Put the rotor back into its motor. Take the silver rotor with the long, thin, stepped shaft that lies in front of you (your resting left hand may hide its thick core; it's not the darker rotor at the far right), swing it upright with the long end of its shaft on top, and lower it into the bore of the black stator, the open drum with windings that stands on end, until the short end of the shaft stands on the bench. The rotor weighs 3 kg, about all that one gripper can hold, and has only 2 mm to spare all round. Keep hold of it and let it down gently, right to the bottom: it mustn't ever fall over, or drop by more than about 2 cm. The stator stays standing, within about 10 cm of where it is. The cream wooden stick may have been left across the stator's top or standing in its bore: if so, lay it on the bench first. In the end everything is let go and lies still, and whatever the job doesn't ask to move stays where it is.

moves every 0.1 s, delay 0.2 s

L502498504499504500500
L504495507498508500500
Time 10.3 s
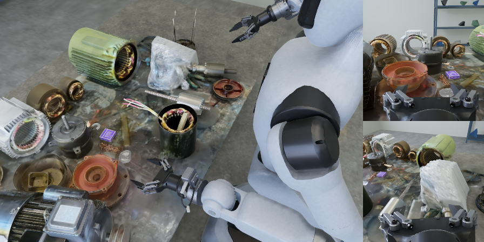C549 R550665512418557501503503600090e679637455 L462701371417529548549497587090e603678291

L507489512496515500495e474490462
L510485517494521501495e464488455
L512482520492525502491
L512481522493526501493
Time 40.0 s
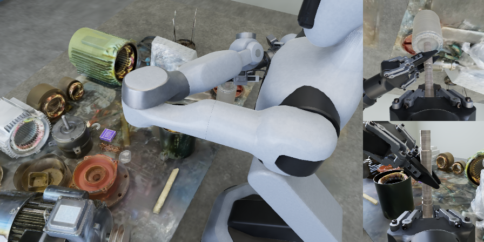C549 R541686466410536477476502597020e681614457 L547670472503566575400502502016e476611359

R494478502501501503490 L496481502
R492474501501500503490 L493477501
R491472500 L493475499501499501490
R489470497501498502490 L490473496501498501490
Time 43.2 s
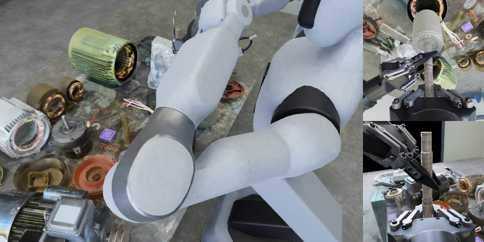C549 R492637414435537434429502571019e617610513 L494622423465567565413502451016e485587294

R496491503500501503490 L497492502
R496491503500501503490 L497492502
R496491503 L497492502
R496491503 L497492502
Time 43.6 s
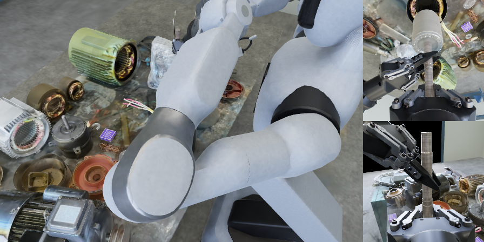C549 R492637414435537434429502571019e617610513 L494622423465567565413502451016e485587294

R496491503 L497493502
R496491503 L497493502
R497493502 L498495501
R497494502 L498496501
R498495501 L499497501
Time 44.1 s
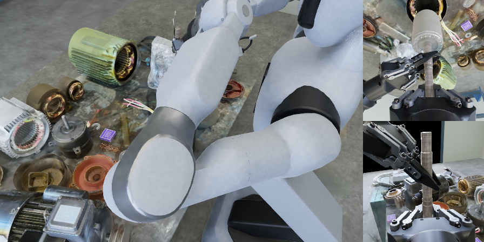C549 R492636415434536434430502571019e617610513 L494621423464567565413501451016e485586294

R498496501 L499497501
R498496501 L499497501
R498496501 L499497501
R498496501 L499497501
R498496501 L499498501
R499497501
hold
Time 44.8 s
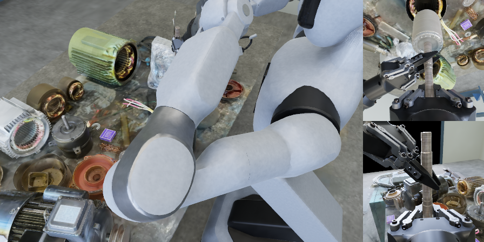C549 R492635415434536434430501571019e617610513 L493620423464566565413501451016e485586294

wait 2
R500501500 L500503500
R500504500 L500505500
R500509499 L500511499
R501514498 L501515499
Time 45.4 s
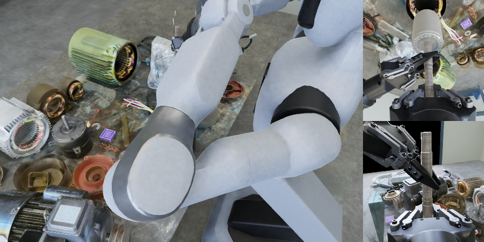C549 R491635415433535434430500571019e617610513 L493620424463566566413501450016e485586294

R501520498 L501521499
R501524498 L501525498
R502529498 L501531498e498509497
R502532498 L501534498e498511498
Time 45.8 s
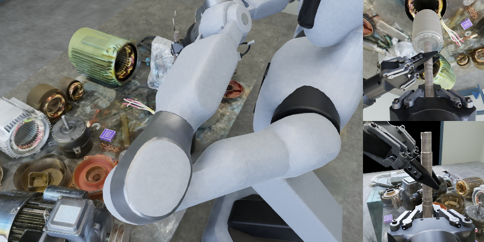C549 R491640416433534434430500571019e617611513 L493625424463565566413501450016e484589294

R502532497 L502533498
R502530497 L502531497
R502523497 L502525498
R502519497 L502520498
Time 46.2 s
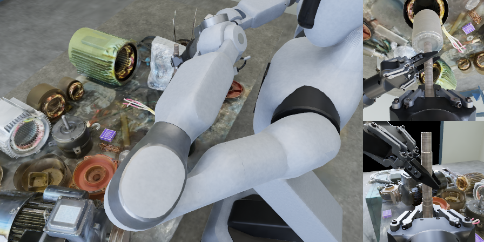C549 R490650416433534434430500571019e616612513 L492635424463565566413501450016e483593293

R502514497 L502515498
R503512497 L503513498
R503508497 L503509498
R502505497 L502506498
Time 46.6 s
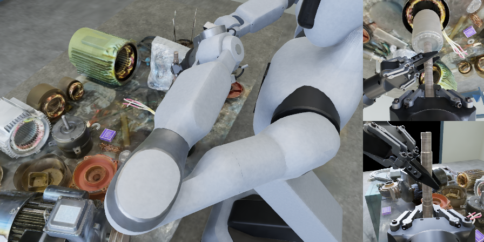C549 R490656416433534434430500571019e615613514 L492641424463565566413501450016e482596294

R502503498 L502505498
R502503498 L502504498
R502503497 L502504498
R502503497 L502504498
R502503498 L503504498
R503503498 L503504498
R503503498 L502504499
R502503498 L502504499
R502503498 L502504498
R502503498 L502504498
R502503498 L502504499
R503504497 L503505498
R503505497 L503506498
R503506497 L503507497
R503507496 L504508497
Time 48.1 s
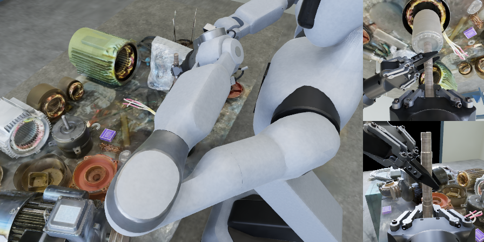C549 R490657416433535434430500571019e614613514 L492642424463565566413501450016e482597293

R504506496 L504508497
R503505497 L503507498
R502503498 L503505498
R502503498 L502504498
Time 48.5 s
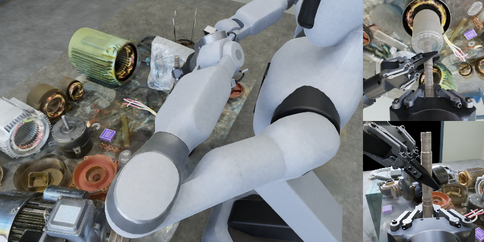C549 R491659415433535434430500571019e614613514 L493644423463565566413501450016e482598293

R502502498 L502503498
R502502498 L502503499
R502502498 L502503499
R502502498 L502503499
R502502498 L502503499
R502502498 L502503499
R501501498 L502503499
L501502499
hold
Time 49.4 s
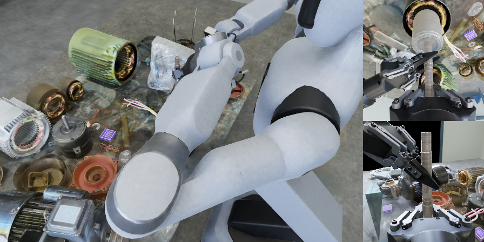C549 R491659415433535434430501571019e614614514 L493644423463566566413501450016e482598293

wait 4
R501501500 L501502500
R500502500 L501503500
R500504500 L500505500
R499506501 L500507501
R500506500 L500507500
R500504500 L500505500
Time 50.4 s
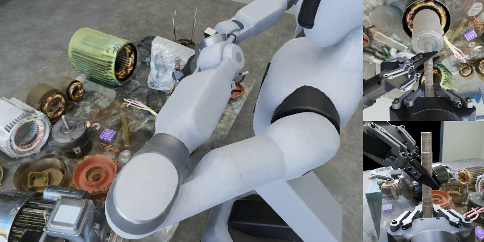C549 R491661415433535434430501571019e614614514 L493646423463566566413501450016e482598293

L500502500
hold
hold
hold
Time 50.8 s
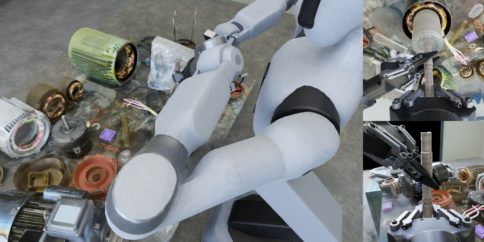C549 R491662415433535434430501571019e613614514 L493647423463566566413501451016e482599293

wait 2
R500501500 L500502500
R500504500 L500505500
R500509500 L500510500
R500512500 L500513500
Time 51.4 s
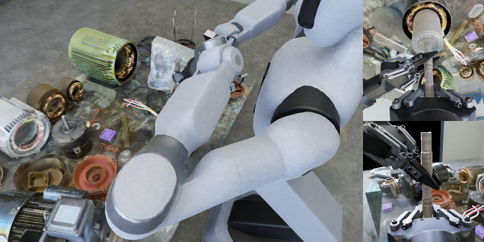C549 R491663415433535434430501571019e613614514 L493648423463566566413501450016e482600293

R500517500 L500518500
R500521500 L500521500
R501526500 L501527499
R501530499e485499502 L501531499
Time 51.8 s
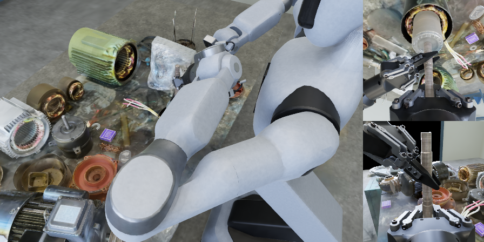C549 R491668415433535434430500571019e611615514 L493653423463566566413501450016e481603294

R501531499e482497502 L501532499
R501529500 L501530499
R501524500 L501525500e498521502
R501521500 L501522500e499520502
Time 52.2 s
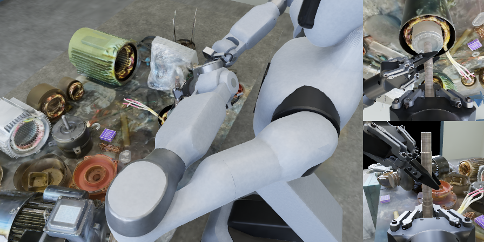C549 R491680415433535434430501571019e606615515 L493665423463566566413501450016e480609294

R501516499 L501517499
R500512500e487495500 L500513499
R501510500e487493500 L501510500
R501508500 L501508500
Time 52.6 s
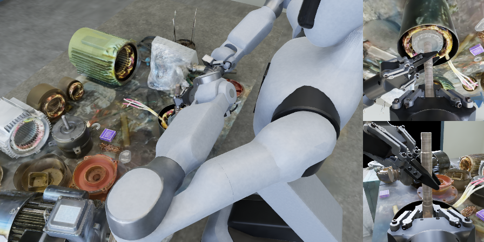C549 R491687415433535434430501571019e602617515 L493672423463566566413501450016e480615294

R501505500 L501506500
R501504500 L501505500
R501504500 L501505499
R502504499 L502505499
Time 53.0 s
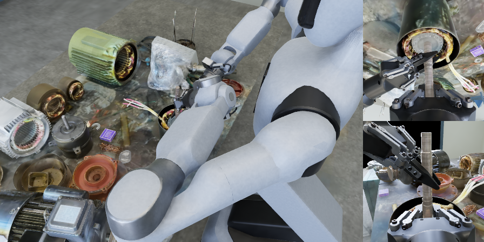C549 R491689415433534434430501571019e599615515 L493674423463565566413501450016e480617294

R502504499 L502505499
R502504499 L502505499
R502504499 L502505499
R502504499 L502505499
R502504499 L502505499
R502504499 L502505499
R502504499 L502504499
R502504499 L502504499
R502504499 L502504499
R502504499 L503504499
R502504499 L503504499
R502503499500499499537 L502503499499500499540
R502502499500499499537 L501502499499500499540
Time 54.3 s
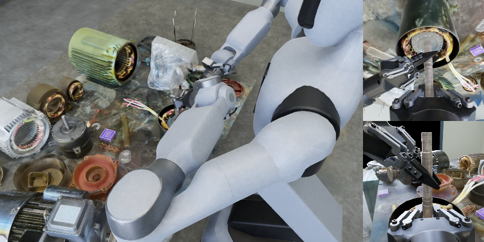C549 R491689415433534434430500572019e599615515 L493674424462565566413501450016e480617294

R508504504501499498532 L503498495499503499537
R514508509502500496513 L504493492500506500519
R521504516502500496500 L506484485500511500506
R528500520502499496500 L509478480500516500500
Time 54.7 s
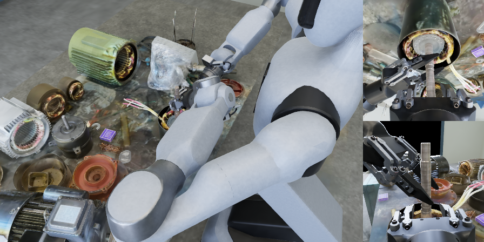C549 R490685416432531433430500571055e602615515 L494674423465566567412502453052e482616291

R532497527502500496500 L501473471501518501500
R534493529501500496500 L497474465500519501500
R532494527501501496500 L489477464500515501500
R528495525501501497500 L487479469500513501500
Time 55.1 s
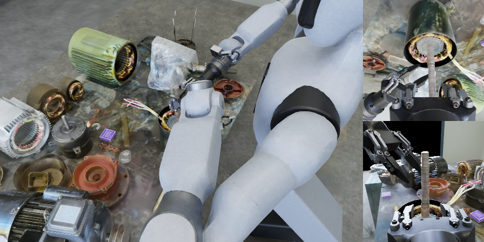C549 R499680425433532433429499571056e618613513 L498666414484566574403502477054e496612272

R522499516501500497500 L489486477500509500500
R516503512501500496500 L491490485500506500500
R511507504501500496500 L496495492
R507510502501500496500 L496497497
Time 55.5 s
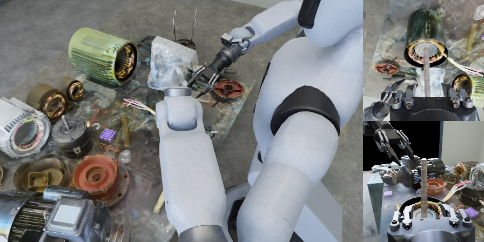C549 R508675434432531434430498571056e636614507 L495660403498566575400501496054e510611259

R506511499500500495500
R506511499500500495500
R506512499500500496500
R506512499501500496500
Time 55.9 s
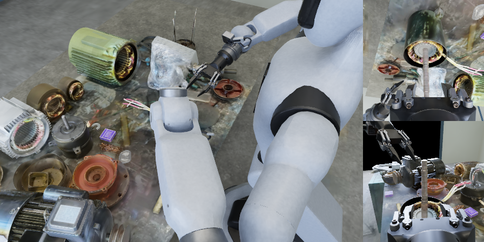C549 R509674434432532434430499571056e638614506 L494659401499566575400501497054e512611258

R506512500501500496500
R506512499500500496500
R506512500500500496500
R506512500500500495500
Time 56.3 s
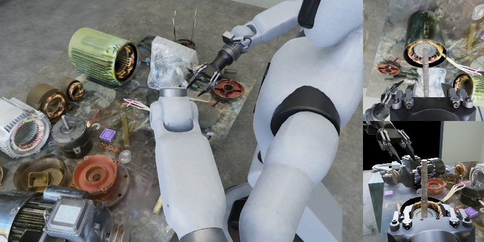C549 R509674434432532434430498571056e638614506 L494659401499566575400501497054e512611258

R506512500500500495500
R506512500501500495500
R506512500501500496500
R506512499500500496500
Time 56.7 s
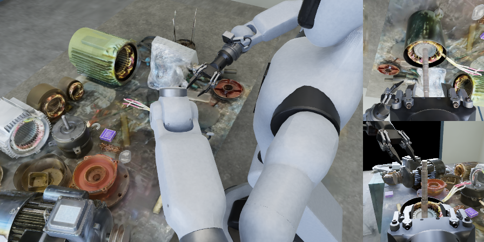C549 R509674434432532434430499571056e638614506 L494659401499566575400501497054e512611258

R506512499500500496500
R506512500500500496500
R506512499500500496500
R506513500500500495500
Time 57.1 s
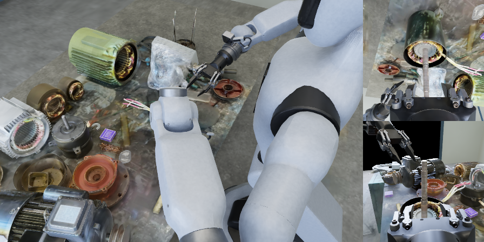C549 R509673434432531434430498571056e639614506 L494659401499566575400501497054e512611258

R506513500500500495500
R506513499501500495500
R506513499501500495500
R506512499500500496500
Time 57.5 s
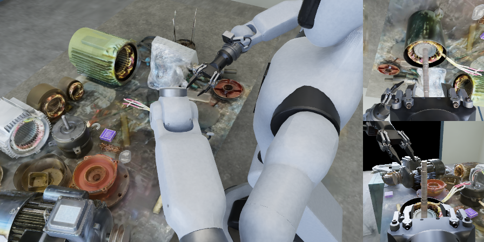C549 R508674435432531434430498571056e638614506 L494659401499566575400501497054e512611258

R506512499500500496500
R506512499500500496500
R506513499501500495500
R506513499501500495500
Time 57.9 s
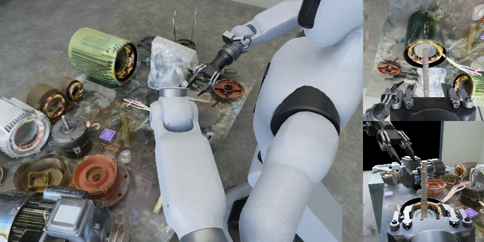C549 R508673434432531434430498571056e638614506 L494659401499566575400501497054e512611258

R506512499500500496500
R506512499500500496500
R506513499500500495500
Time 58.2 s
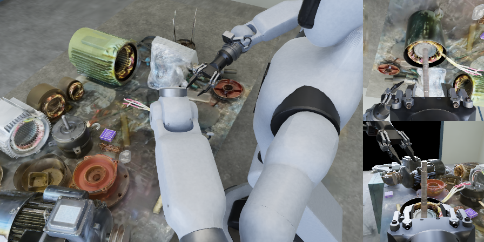C549 R508673434432531434430498571056e638614506 L494659401499566575400501497054e512611258

done
